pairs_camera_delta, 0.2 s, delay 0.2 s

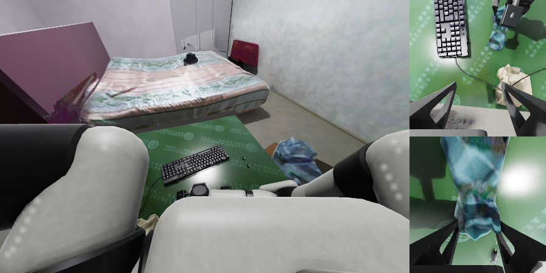R -19 329 633, 2 71 71, -12 -70 70, 65. L -295 225 543, 42 52 74, 35 66 -66, 89. Base. Camera 695, -1 -71 -71

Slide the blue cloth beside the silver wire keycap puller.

R: position x=-14 y=-9 z=+8 rotation rx=-0.1 ry=+0.4 rz=+0.5 grip=-3 | L: position x=+0 y=+0 z=+0 grip=+1 | base forward=+0 left=+0 turn_left=+0.0
